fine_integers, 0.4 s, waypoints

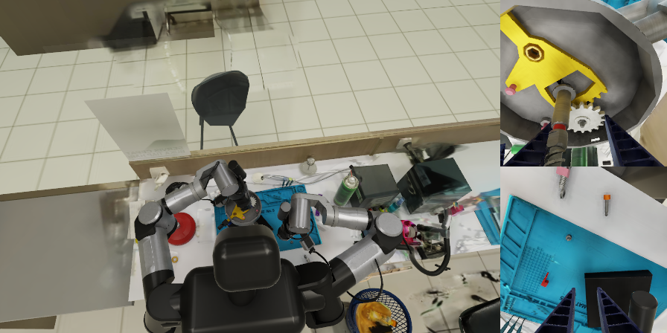R 249 -199 171, 0 0 -100, -50 87 0, 25. L 399 -58 203, 4 -26 -96, 99 13 0, 52. Camera -83 -35 1323, 50 -3 -86, -11 -99 -2
24905,-19921,17103,8137,-30320,-29,2545,39904,-5812,20342,19313,22011,-2556,5209

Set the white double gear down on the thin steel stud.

24916,-19923,17082,8124,-30329,-13,2624,39832,-5766,20118,19218,22065,-2543,6373
